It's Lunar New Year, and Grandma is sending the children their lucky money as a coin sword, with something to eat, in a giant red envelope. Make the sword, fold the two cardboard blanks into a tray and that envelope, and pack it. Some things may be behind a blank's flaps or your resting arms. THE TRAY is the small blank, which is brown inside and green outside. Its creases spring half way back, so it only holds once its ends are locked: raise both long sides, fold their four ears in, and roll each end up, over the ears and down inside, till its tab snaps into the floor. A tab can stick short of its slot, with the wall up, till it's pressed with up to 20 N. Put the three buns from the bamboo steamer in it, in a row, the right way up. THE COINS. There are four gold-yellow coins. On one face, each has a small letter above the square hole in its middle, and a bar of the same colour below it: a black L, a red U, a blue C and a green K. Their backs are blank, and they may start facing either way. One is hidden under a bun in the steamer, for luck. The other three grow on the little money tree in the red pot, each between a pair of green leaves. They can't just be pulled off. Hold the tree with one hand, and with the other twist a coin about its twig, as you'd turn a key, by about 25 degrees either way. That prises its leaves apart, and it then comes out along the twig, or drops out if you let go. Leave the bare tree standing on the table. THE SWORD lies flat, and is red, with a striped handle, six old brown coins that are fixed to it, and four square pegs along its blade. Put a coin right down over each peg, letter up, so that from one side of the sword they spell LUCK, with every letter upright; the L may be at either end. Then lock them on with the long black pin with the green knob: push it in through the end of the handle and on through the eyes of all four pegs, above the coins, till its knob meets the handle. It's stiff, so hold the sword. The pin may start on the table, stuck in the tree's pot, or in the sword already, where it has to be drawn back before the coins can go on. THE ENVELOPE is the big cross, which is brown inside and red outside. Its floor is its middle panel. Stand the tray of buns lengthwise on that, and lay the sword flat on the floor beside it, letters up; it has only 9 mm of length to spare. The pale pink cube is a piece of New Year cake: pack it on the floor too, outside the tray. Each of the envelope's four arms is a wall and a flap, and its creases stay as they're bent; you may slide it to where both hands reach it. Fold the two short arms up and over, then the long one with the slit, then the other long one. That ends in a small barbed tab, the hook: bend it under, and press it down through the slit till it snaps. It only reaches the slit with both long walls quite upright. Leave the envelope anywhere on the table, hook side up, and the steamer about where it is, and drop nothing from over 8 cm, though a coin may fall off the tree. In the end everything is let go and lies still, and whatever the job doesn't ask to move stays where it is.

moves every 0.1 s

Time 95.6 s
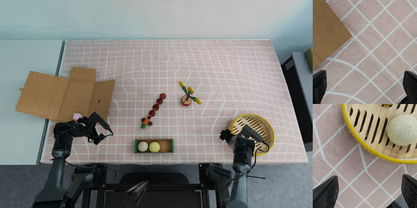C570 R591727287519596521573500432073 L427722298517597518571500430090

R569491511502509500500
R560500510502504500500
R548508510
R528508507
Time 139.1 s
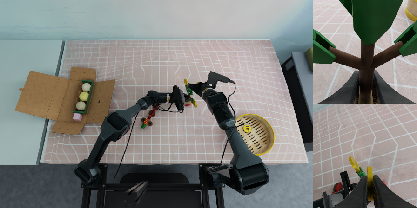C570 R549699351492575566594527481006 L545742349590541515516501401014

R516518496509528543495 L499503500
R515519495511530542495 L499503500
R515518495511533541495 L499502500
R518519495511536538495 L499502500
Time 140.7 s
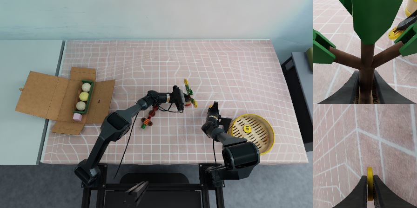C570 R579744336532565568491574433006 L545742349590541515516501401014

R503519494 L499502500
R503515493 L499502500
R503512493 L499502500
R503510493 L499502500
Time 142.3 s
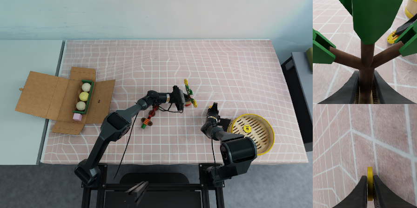C570 R580747335533565568491574433006 L545742349590541515516501401014

R502506495
R502506495
R501506495
R501506495
R501506495
R501506495
R501506495
R501506495
R502506495
R502506495
R501505496
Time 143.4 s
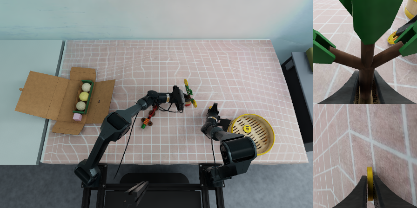C570 R580748335533566568491574433006 L545742349590541515516501401014

R501504497
R501503497
R500503497498500499517
R501503497498500499517
R501503497499499499511
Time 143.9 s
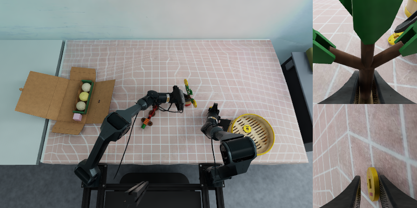C570 R580748335534566567490573433020 L545742349590541515516501401014

R500503498
R499503498
R500503497
R500503491498500500507
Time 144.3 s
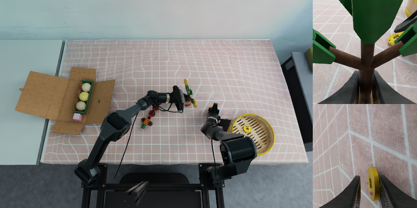C570 R580748335534566567491574433023 L545742349590541515516501401014

R499503485498500500507
R498500479
R498497476
R498481478505499501500
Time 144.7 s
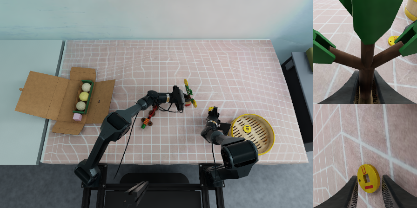C570 R579747329533566567490573432027 L545742349590541515516501401014

R498467481511498502500
R493449483515488501500
R489439484517480499500
R484434484515470489500
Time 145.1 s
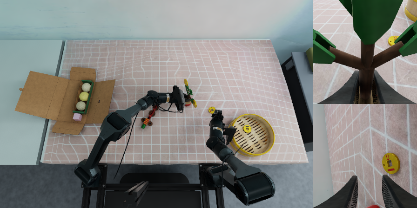C570 R577729324523552582497585447027 L545742349590541515516501401014

R480434484513465479500
R477441488512468468500
R474448493512472461500
R472462506500468463500
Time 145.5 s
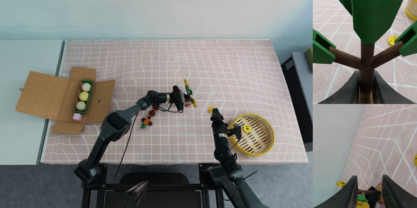C570 R571710321506536593542584465027 L545742349590541515516501401014

R471470516493466469500
R475483513486472477500
R472496515484472476500
R475505521481473472500
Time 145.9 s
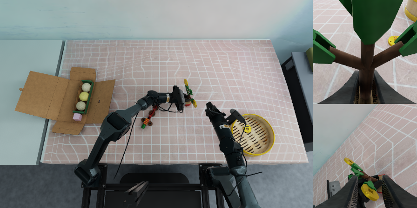C570 R562702326488544589570568476027 L545742349590541515516501401014

R475505528481470467500
R474504531483467466500
R472504534485465466500
R471504536486464466500
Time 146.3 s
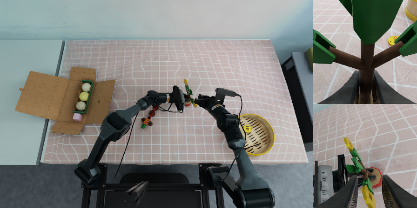C570 R554704338480567571594534494027 L545742349590541515516501401014

R468504543489464468500
R466505549491465470500
R471513544492476480500
R478521536493487488500
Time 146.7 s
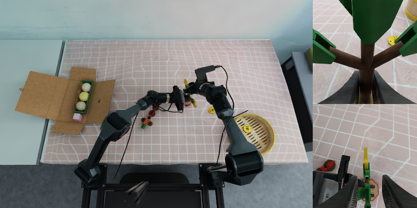C570 R542706356480582554595503531027 L545742349590541515516501401014

R489517520495495495500
R496509508497498498500
R499502501
hold
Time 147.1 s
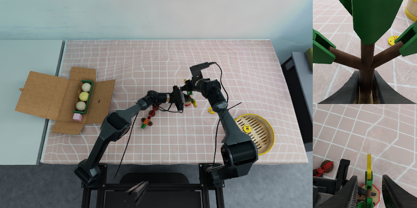C570 R540710359481584551594502533027 L545742349590541515516501401014

hold
R499503503
R498508505
R497512507
R496513508
R496514510501501500500
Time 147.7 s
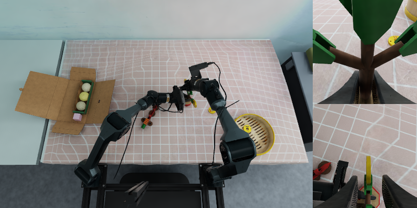C570 R540713361481584550594501533027 L545742349590541515516501401014

R496515510
R496517510
R496518510
R497513507
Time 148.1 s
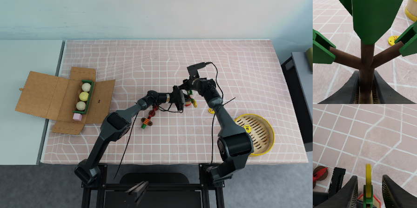C570 R538718364481584551594501533027 L545742349590541515516501401014

R498507503
R499502501
hold
R500501501500500500472
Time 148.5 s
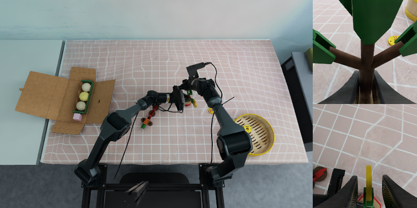C570 R538719365481584550594501533027 L545742349590541515516501401014

R500501501500500500472
R500501501500500500487
R500501501500500500495
R500501501500500500495
R500501501500500500495
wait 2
R500501501497494508495
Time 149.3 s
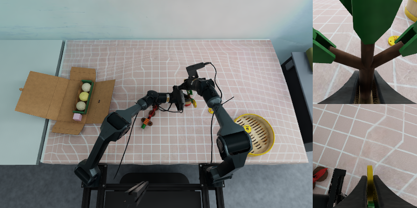C570 R538719365481584550594501533005 L545742349590541515516501401014

R501501501495488515495
R501501501493483521495
R501500500492481523495
R502500500492481523495
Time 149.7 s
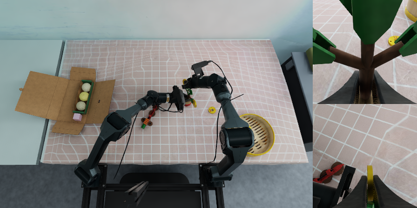C570 R537720365453580537584526548006 L545742349590541515516500401014

R503500500492481523495
R504500501495487515495
R505500501498493508495
R505501501
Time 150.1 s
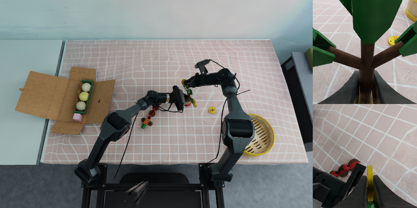C570 R537720365436573525570542557006 L545742349590541515516500401014

R505501502
R504498506
R503494510
R501492513
